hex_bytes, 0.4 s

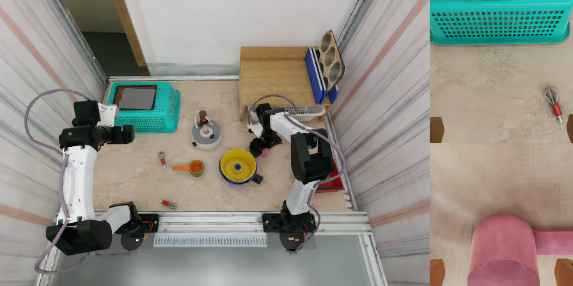R 205 927 476, 0 100 -2, 83 1 55, 73. L -359 721 440, 0 83 56, 100 0 0, 82. Camera 960, -1 88 48, 100 1 0

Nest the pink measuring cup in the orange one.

8007FD87680080080037D8008008008008008001D4
